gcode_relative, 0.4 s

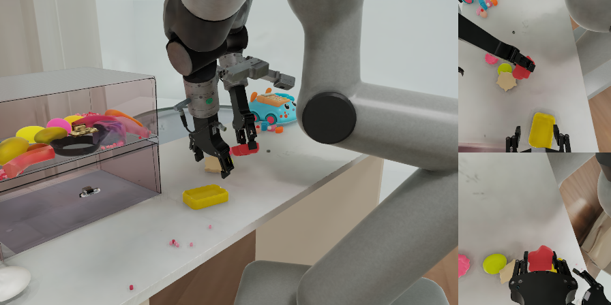R 165 -19 73, -27 33 -90, -47 77 43, 48. L 211 128 77, 2 -40 -92, -84 48 -23, 68. Camera -4 907 380, 21 -92 -33, -97 -22 0

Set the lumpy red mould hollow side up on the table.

T1 G91 G1 X7.6 Y16.0 Z11.9 A10.4 B9.1 C-1.9 S37.0
T2 G91 G1 X-3.5 Y-4.4 Z13.1 A-13.6 B1.5 C7.2 S69.4
